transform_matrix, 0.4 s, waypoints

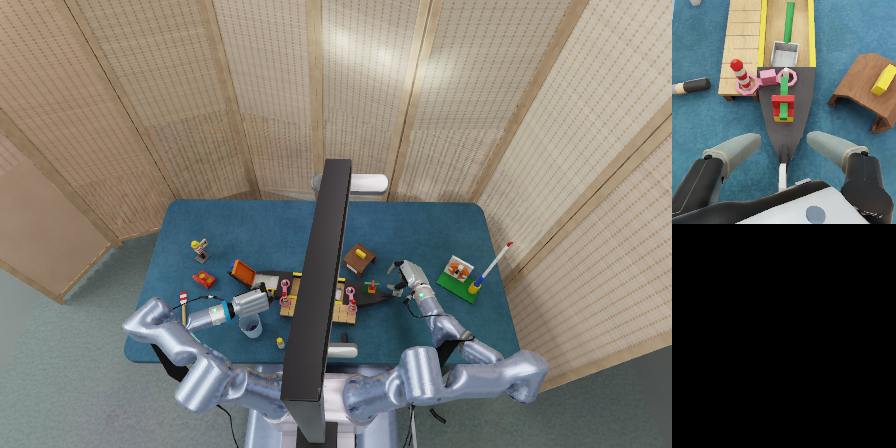R 378 -223 178, 4 66 -75, 100 -8 -3, 36, tips 3 70 132, 5 129 139, -7 87 84, -25 86 81, -44 91 80. L 353 217 108, 76 -8 -64, 0 -99 13, 17, tips -1 73 135, 1 115 142, 11 83 87, 29 83 82, 48 89 80. Camera -164 -31 1333, 55 0 -83, 2 -100 2
right matrix: 0.080 0.996 0.037 0.378 0.751 -0.085 0.655 -0.223 0.656 -0.025 -0.755 0.178; gripper: 0.036; thumb: 0.003 0.070 0.132; index: 0.005 0.129 0.139; middle: -0.007 0.087 0.084; ring: -0.025 0.086 0.081; little: -0.044 0.091 0.080
left matrix: 0.645 0.002 0.764 0.353 0.100 -0.992 -0.081 0.217 0.757 0.128 -0.640 0.108; gripper: 0.017; thumb: -0.001 0.073 0.135; index: 0.001 0.115 0.142; middle: 0.011 0.083 0.087; ring: 0.029 0.083 0.082; little: 0.048 0.089 0.080

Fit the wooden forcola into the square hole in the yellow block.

right matrix: 0.076 0.996 0.037 0.378 0.747 -0.082 0.659 -0.222 0.660 -0.022 -0.751 0.179; gripper: 0.039; index: 0.005 0.128 0.139
left matrix: 0.569 -0.080 0.818 0.366 0.005 -0.995 -0.101 0.206 0.822 0.061 -0.566 0.102; gripper: 0.000; thumb: -0.001 0.072 0.135
